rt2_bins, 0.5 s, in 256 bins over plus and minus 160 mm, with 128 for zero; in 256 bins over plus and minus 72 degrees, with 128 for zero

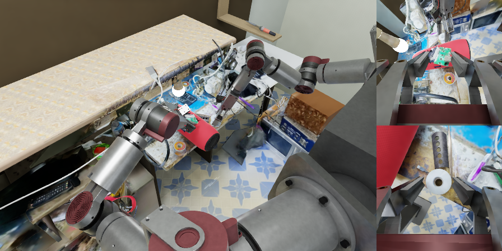R 475 -162 32, 30 15 -94, 46 -89 0, 59. L 457 30 180, 21 -67 -71, -93 8 -35, 45. Camera -15 476 845, 50 -46 -73, -68 -73 0

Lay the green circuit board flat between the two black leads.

0 110 140 179 126 117 151 71 123 105 128 132 124 124 192
